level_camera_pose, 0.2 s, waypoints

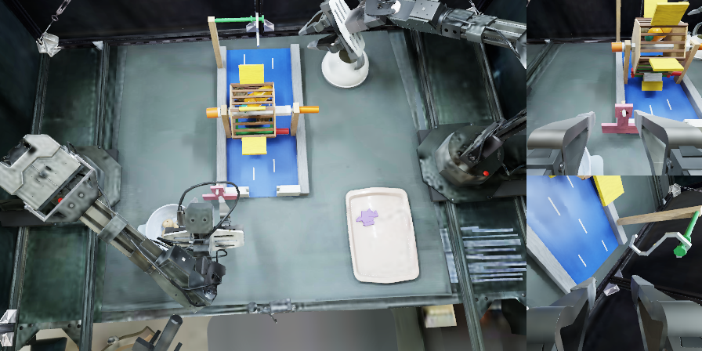R 95 792 598, -74 63 23, -54 -76 36, 32. L -124 824 215, -4 44 90, 100 1 4, 45. Camera 970, -1 95 32, 100 1 0
R524698400426563523446424536032 L469706304496544590600501504045

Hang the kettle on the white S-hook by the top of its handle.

R529698400433570525433429522038 L469706303497545589600501503046
